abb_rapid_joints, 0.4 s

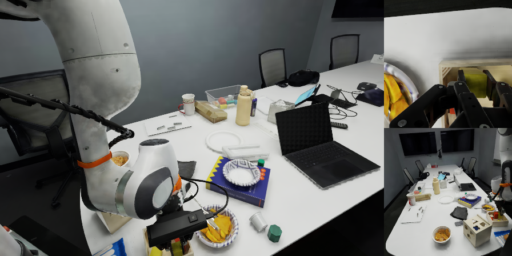R joints -10 28 -29 -156 -40 179 -40, 251 -231 68, -18 -17 -97, -67 74 -1, 28. Camera 23 -414 649, 77 38 -52, 42 -91 -5
MoveAbsJ [-9.8,27.5,-29.2,-156.4,-40.4,179.3,-40.1], vmax, fine, tool0;
g_MoveTo 28.4;

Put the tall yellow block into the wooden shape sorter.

MoveAbsJ [-10.1,-0.8,-27.4,-163.2,-32.4,154.9,-42.1], vmax, fine, tool0;
g_MoveTo 0.0;
